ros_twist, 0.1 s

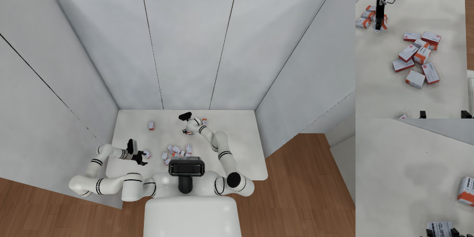R 491 -34 64, 30 12 -95, 39 -92 0, 31. L 241 267 159, 12 -53 -84, -98 -21 0, 58. Camera -159 16 1396, 50 2 -87, -1 -100 -2

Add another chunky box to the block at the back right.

right_twist: {linear: {x: 0.041, y: -0.047, z: -0.007}, angular: {x: 0.17, y: -0.52, z: -0.41}}
right_gripper: {position: 0.021}
left_twist: {linear: {x: 0.000, y: 0.000, z: 0.000}, angular: {x: 0.00, y: 0.00, z: 0.00}}
left_gripper: {position: 0.059}
